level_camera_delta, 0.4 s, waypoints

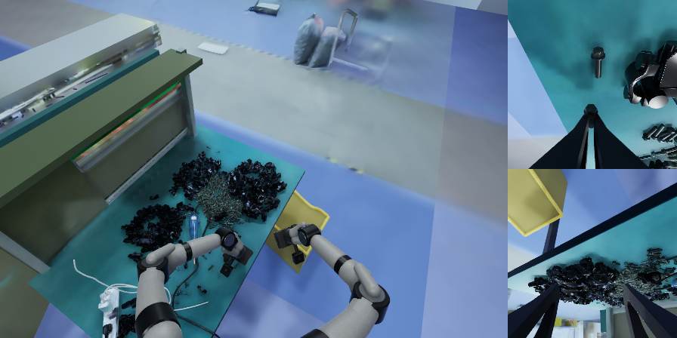R 159 1061 555, -22 87 45, -91 -1 -42, 58. L -11 1170 511, 16 96 21, -81 1 58, 5. Camera 1209, 2 75 66, 100 -3 0

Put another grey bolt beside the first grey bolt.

R500500500500500500501 L492503471500499501495
